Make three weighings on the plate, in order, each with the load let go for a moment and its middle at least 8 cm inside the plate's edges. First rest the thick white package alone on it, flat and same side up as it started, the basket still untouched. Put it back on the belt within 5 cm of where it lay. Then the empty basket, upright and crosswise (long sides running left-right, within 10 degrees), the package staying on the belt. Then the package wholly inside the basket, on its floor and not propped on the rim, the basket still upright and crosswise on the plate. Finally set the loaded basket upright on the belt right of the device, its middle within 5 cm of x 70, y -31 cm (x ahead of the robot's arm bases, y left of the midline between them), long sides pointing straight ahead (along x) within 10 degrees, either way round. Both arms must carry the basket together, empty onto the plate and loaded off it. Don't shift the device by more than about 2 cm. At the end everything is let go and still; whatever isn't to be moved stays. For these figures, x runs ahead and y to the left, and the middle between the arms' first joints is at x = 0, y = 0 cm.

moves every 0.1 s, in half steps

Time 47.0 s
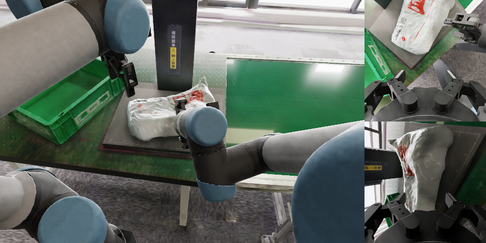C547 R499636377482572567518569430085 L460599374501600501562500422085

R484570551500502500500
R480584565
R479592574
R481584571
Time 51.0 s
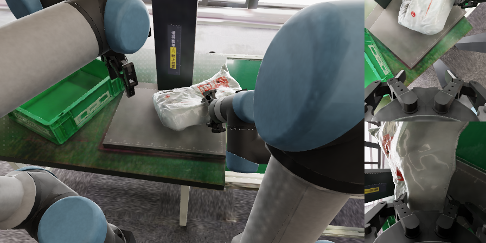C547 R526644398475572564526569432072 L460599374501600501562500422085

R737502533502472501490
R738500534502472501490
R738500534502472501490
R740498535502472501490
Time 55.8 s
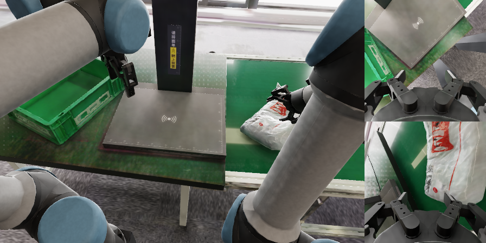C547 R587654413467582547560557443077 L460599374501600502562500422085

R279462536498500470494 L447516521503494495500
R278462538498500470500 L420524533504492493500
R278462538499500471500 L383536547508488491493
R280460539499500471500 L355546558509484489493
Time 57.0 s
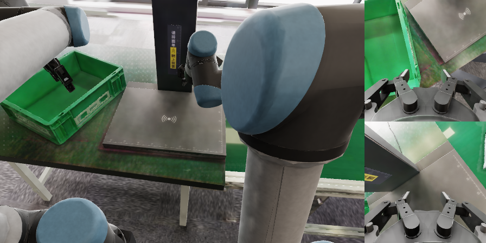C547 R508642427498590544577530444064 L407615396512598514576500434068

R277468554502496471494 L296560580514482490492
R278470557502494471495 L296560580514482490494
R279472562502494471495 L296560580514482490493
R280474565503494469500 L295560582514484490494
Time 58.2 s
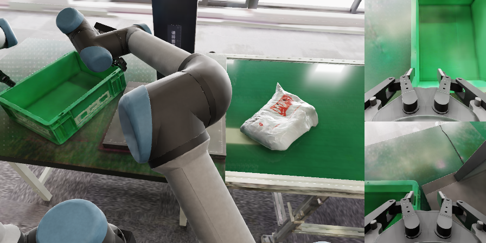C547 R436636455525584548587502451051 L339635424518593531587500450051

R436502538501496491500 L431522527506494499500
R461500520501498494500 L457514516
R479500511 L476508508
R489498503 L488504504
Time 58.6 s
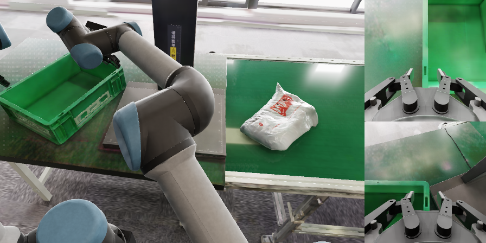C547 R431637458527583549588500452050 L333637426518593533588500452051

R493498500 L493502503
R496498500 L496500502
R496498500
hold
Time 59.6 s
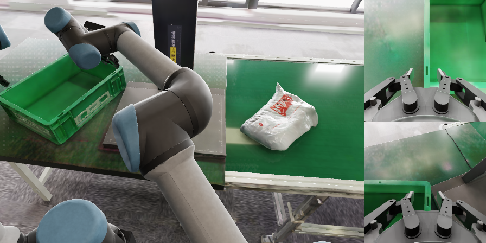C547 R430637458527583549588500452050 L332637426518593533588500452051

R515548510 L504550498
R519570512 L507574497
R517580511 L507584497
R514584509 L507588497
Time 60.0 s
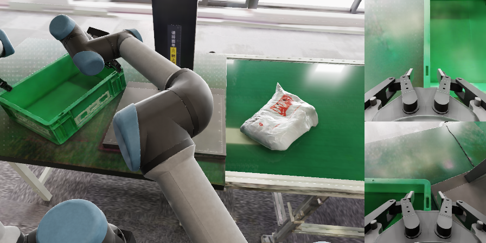C547 R431643459527583549588500452050 L332644426518593534588501452051

R510574506500498500478 L507574497498500499477
R508562505500498500478 L507562497498500499477
R507542504500498500469 L506542499498500499468
R508526503497500501469 L506526499498500499468
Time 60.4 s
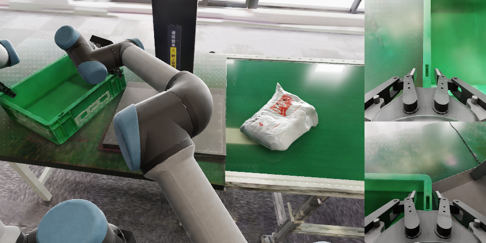C547 R431651460527583550588500453034 L332651426518593533588500452034

R508514503497500501473 L506514499498500499474
R508508503497500501485 L506508499498500499485
R508502503500500500485 L506502499498500499486
R505500503500500500488 L506500499498500499488
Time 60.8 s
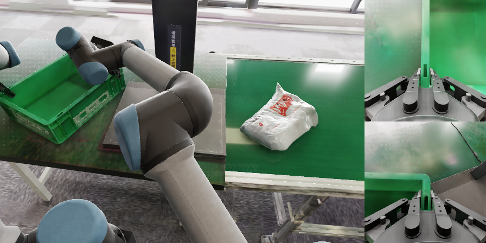C547 R431651460526583549588500453017 L332652426518593533588500453017

R506492501500500500483 L506494499498500499483
R506484501500500500483 L506486499498500499483
R506470501500500500483 L506470499500500500483
R505456503 L506456499
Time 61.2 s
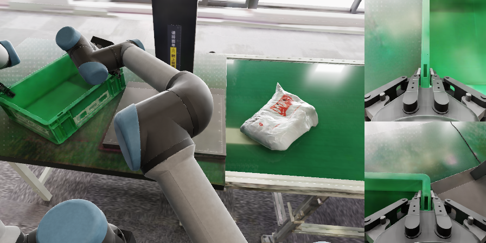C547 R432651460526583549588500453017 L332652426518593533588499453017

R505450503 L504450500
R504446505 L502450501
R504454505 L502458501
R504464505 L501468503
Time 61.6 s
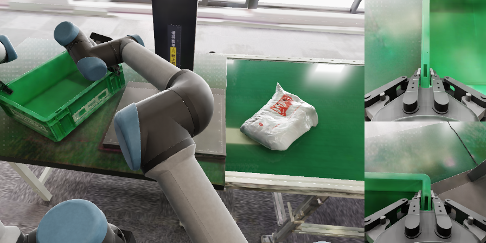C547 R432647459527583549588499453017 L333647426518593533588499453017

R504472505 L502476504
R504476505 L502482504
R504480505 L502486504
R504480505 L501486503
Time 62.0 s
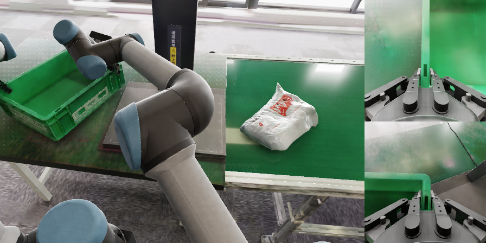C547 R432646459527583549588500453017 L333646426518593533588499453017

R504482505 L501488503
R504486505 L502492501
R502490504 L502496501
R503494502
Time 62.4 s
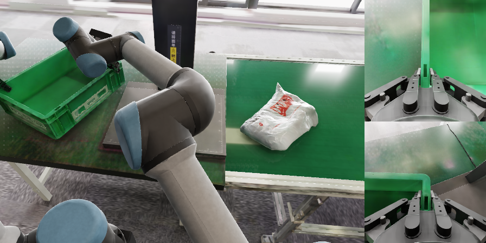C547 R432644460526583549588500453017 L333644426518593533588500453017

hold
hold
L498504499
R502506501 L499504497
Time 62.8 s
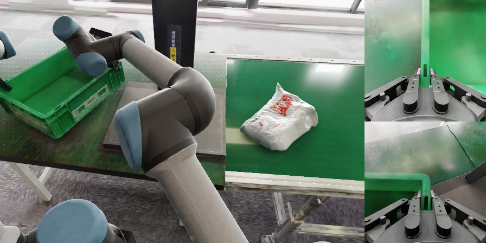C547 R432643460526583550588501453017 L333644426518593533588500453017

R500506500 L499504497
R500506500 L499504497
R500506500 L499504497
R500506500 L499504497
R500506500 L498504499
R500490500 L498488499
R502476501 L498474499
R507450493498504499490 L504448498498502499490
R512428484 L507424497500504500490
R536428450500514500490 L523424493500512500490
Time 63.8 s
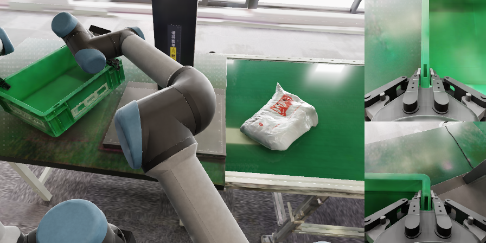C547 R433640459527583549588500452017 L334640426519593532588499452017

R559436417500520500490 L538434488502520501490
R592454369500532500490 L564452484502532501490
R617470328500540500490 L585468478502542501490
R634480298501548498490 L607480473502550501490
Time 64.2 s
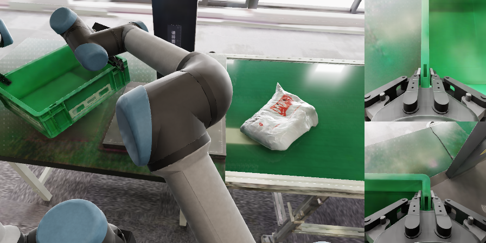C547 R442634446532583545581500442017 L340635424522593530582499442017

R644486279501552498490 L621486472500554500490
R646490268501554498490 L636490472500556500490
R644492262501556498490 L645492473500556500490
R642494263500556500490 L656492473500556500490
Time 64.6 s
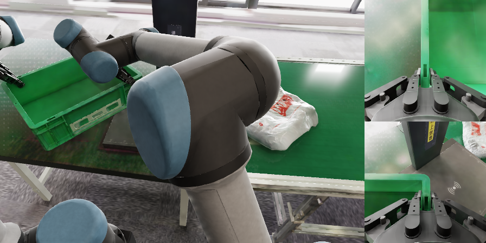C547 R460633420542583536566499425017 L355634420528593524567499425017

R637496263500556500490 L664494473500556500490
R635496270500556500490 L673494476500556500490
R631496276500556500490 L683494480500558500490
R631498294500556500490 L695494495501558498490
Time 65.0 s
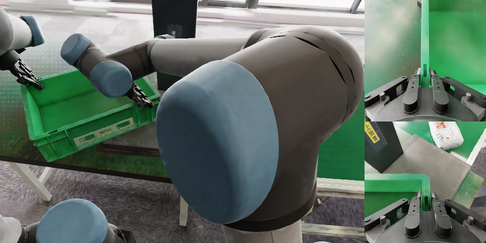C547 R476633393549583526547500412017 L375634418533593517547499412017

R634498310500554500490 L708496508501556498490
R634498339500554500490 L719496527501556498490
R637498361500552500490 L730496540501554498490
R638498389500550500490 L738496557501552498490
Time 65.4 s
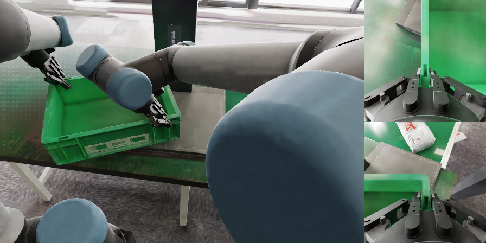C547 R493632373554583514525500403017 L400634420536593509526500403017

R637500409500550500490 L743496568500550500490
R635500431500548500490 L744496578500548500490
R635500447500546500490 L747496584500548500490
R626500461500542500490 L739496586500544500490
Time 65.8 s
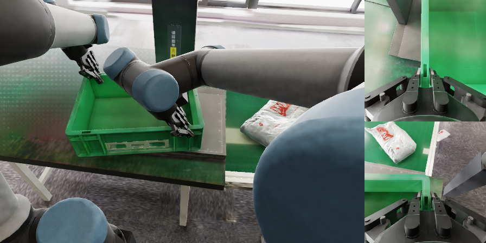C547 R509632365556583503505500400017 L428634429537593502506500400017

R618500470500540500490 L730498585501542498490
R597518478499532502490 L693516569501534498490
R576536484499526502490 L656536556501528498490
R550546489499518502490 L609544538498518499490
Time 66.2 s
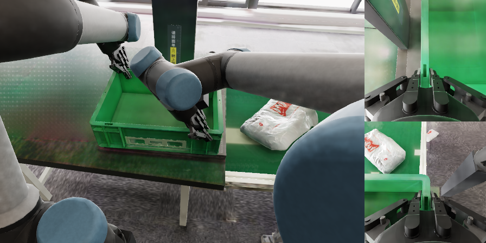C547 R522634362556583495491500400017 L451635438537593497491500400017

R529550492499510502490 L571548523498512499490
R513544494500506500490 L542542512498506499490
R505538496 L525534506
R500528496500502500533 L515524502500502500533
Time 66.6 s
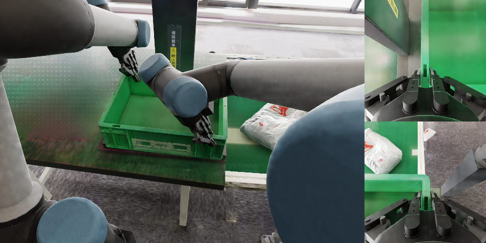C547 R525639362555583493487500401017 L457640440537593495488500401017

R498518496500500500533 L511516502500502500533
R498512496499500502533 L509510501500502500533
R498506496497500501533 L507506500498502499533
R498504496497500501529 L507504500498500499527
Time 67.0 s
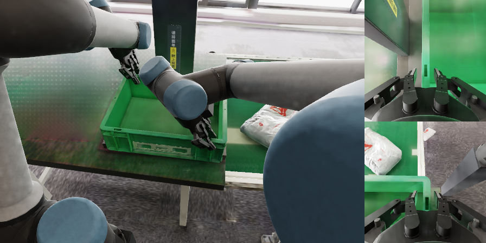C547 R525641362555583493487501401037 L457642440537593495487500401038

R498504496497500501513 L507504500498500499512
R498504496 L507502500
R498502496 L504500500
hold
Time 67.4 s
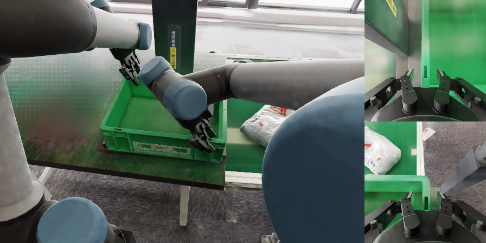C547 R525641361555583492487500401050 L458642440537593495487499401050

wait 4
R499486502 L497486501
R499470502 L494474501
R501436503 L488442500
R502406504 L482412498
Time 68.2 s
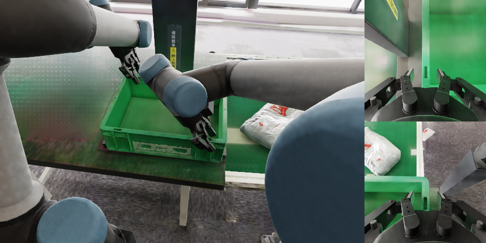C547 R525638361555583492487499401050 L458640440537593494487499401050

R518404509506494501500 L458394483
R535408515508490505500 L438386468501500498500
R567446528515484510505 L405398438
R595480541520478513505 L378412412502502497500
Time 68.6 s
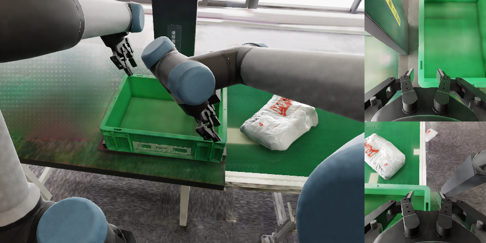C547 R527629362554584495490501401050 L453629438537593494487499401050

R626514551524470518510 L362422385501502494500
R649538560528464523510 L354432364501502494500
R664550565532460525512 L362436347501504494500
R675558567532456527510 L371438334500504496500
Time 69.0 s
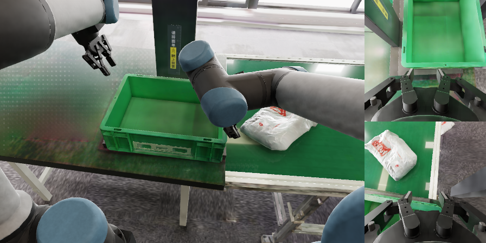C547 R544632370545589512504512401059 L435619422539592494486500401050

R679560568531454529511 L392442340500504496500
R682560567531452529509 L409448348
R684560568530452531510 L433458378500502496500
R684560568530450531508 L451468401
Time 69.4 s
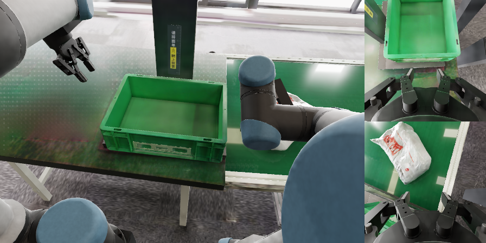C547 R563639378530591528518523404068 L425613407541591494484500401050

R684560568529450532509 L469480433
R682562567527448531508 L482488458
R682564567526448533509 L490494475
R680564566524448534507 L493498484
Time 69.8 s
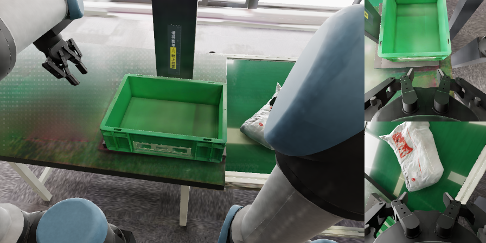C547 R587648387507590543535538415076 L421610399542591494484500401050

R680566566523446535507 L496500491
R682564567522446537506 L498500496
R682564567520446536505
R683564565519446538500
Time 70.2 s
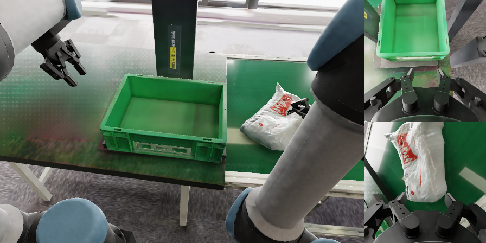C547 R608656396482586549547551428082 L421610398542591494484500401050

R669560559515450536500 L501502506
R653556554513454532500 L502502504
R623546542510464525500 L502502504
R596536532507472519500 L502502504
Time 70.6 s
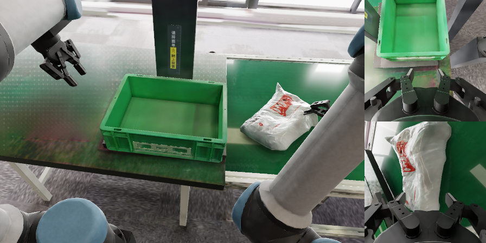C547 R626663402461579547552561441084 L421610398542591494484500401050

R565524520504482512500 L501500503
R540514511503490507500
R523508505502496504500
R513504501
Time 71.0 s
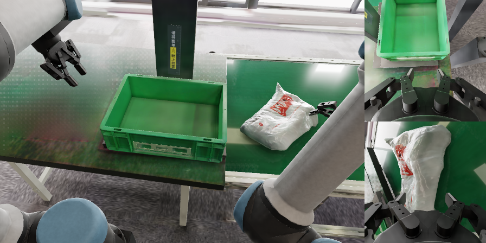C547 R631665404456577546553564445084 L421610398542591494484500401050

R509502501
R507500500
R504500500
hold
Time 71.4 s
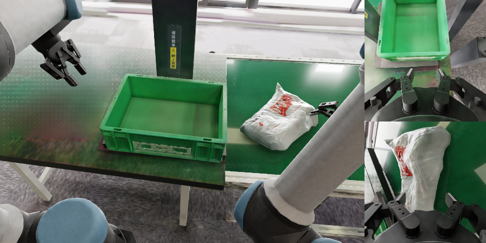C547 R632665404455576547553564445084 L421610398542591494484500401050

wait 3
R494510506
R488520511
R473544523502500504500
R459568536504500505500
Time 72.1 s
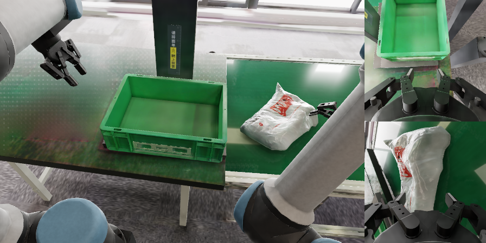C547 R632668406456576547553565445084 L421610398542591494484500401050

R446582544504500505500
R440590550504500505500
R442584547
R447574543
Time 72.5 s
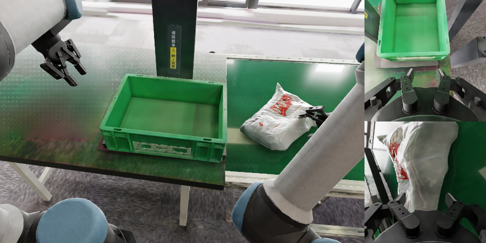C547 R626677411454575549551567446084 L421610398542591494484500401050

R457560534
R463550529
R473534521499500502460
R482520514500500500460
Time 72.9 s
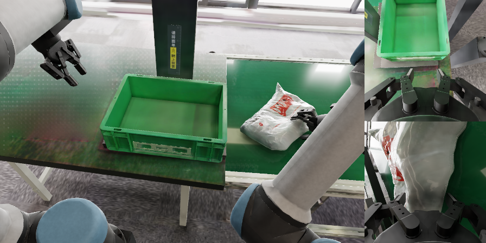C547 R622684415454574549551567446084 L421610398542591494484500401050

R487510509500500500460
R492504505
R493502503500498500460
R493502500500498500460
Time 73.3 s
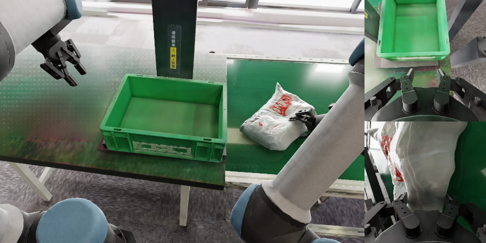C547 R621684416454574549551567446073 L421610398542591494484500401050

R493492500500498500460
R493482500500498500460
R496462500
R496442500
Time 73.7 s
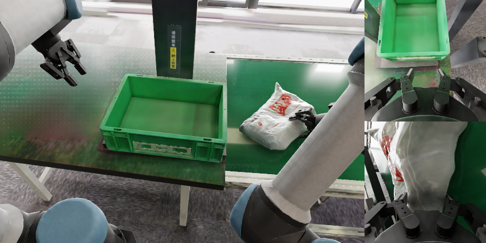C547 R621683416454574549551567446072 L421610398542591494484500401050

R498438499
R498438499
R500454500
R500468500
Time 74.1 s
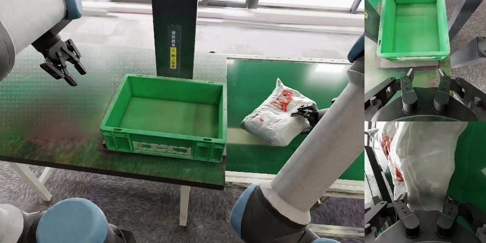C547 R621676415454574549551567446072 L421610398542591494484500401050

R500480500
R502486501
R502490501
R502492501
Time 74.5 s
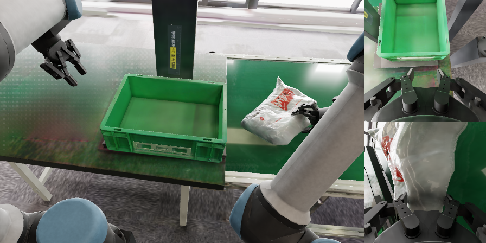C547 R621675415454574549551567446072 L421610398542591494484500401050

R502494501
hold
hold
hold
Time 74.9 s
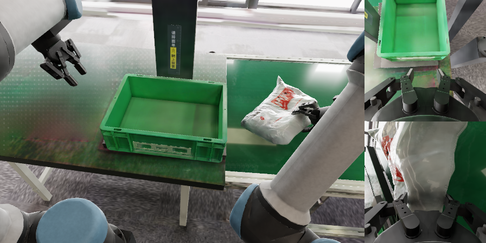C547 R621674416454574549551567447072 L421610398542591494484500401050

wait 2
R496488500
R494474499499502502490
R483434497499504502490
R475400494497506501490
R466358490497506501490
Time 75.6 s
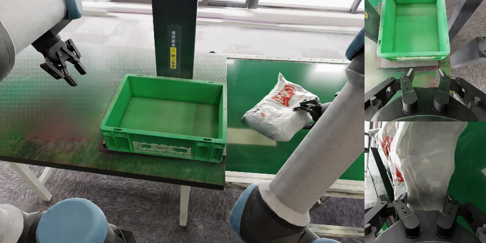C547 R620667416454574549551567446072 L421610398542591494484500401050

R458328488498508499490
R453306485498508499490
R449294484500510500490
R437290480499512502490
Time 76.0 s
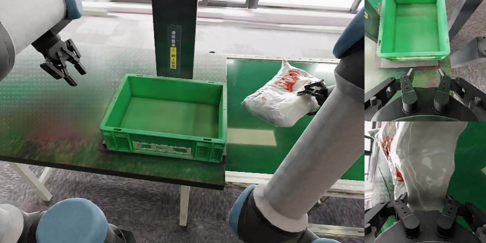C547 R615645414456575550549567444072 L421610398542591494484500401050

R427288478499514502490
R396308470497518501490
R367328464498522499490
R330374455497528498490
